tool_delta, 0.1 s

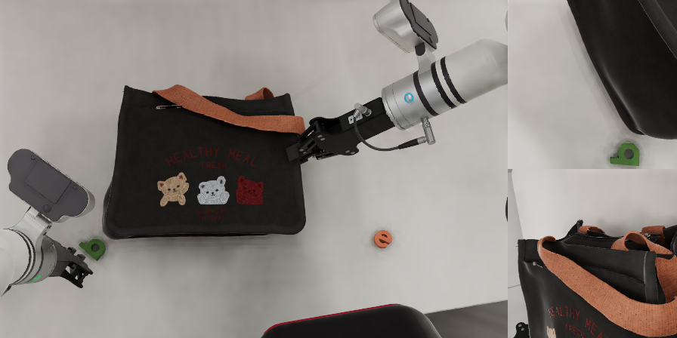R 57 901 262, -78 58 -23, 60 80 -2, 8. L -235 947 135, 8 99 14, 80 2 -59, 9. Camera 1038, 0 97 26, 100 0 0

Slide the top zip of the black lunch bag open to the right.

R504504498500501500492 L493493509500499502500
